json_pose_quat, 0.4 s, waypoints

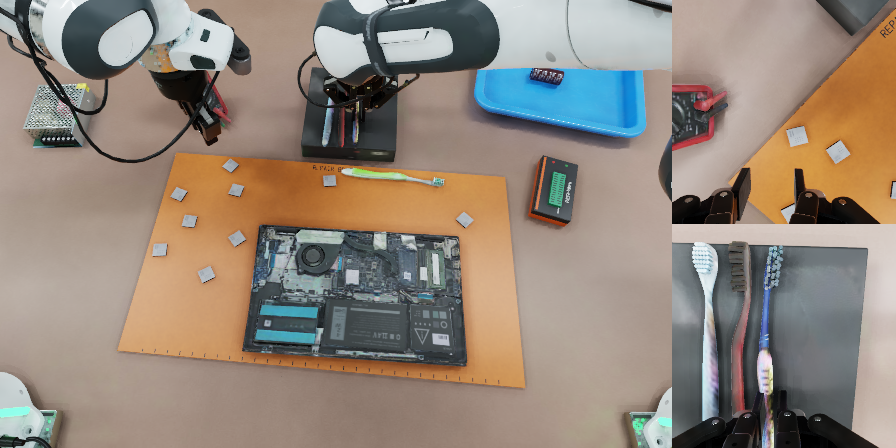R 537 -26 58, 0 0 -100, 0 -100 0, 14. L 461 246 100, 0 1 -100, -78 -63 0, 40. Camera -8 8 709, 43 1 -90, 2 -100 0
{"right": {"position": [0.537, -0.026, 0.058], "rotation": [0.002, -1.000, 0.001, 0.002], "gripper": 0.014}, "left": {"position": [0.461, 0.246, 0.100], "rotation": [0.002, -0.902, 0.431, 0.002], "gripper": 0.040}}

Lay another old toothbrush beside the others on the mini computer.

{"right": {"rotation": [0.000, -1.000, -0.001, 0.000], "gripper": 0.029}}
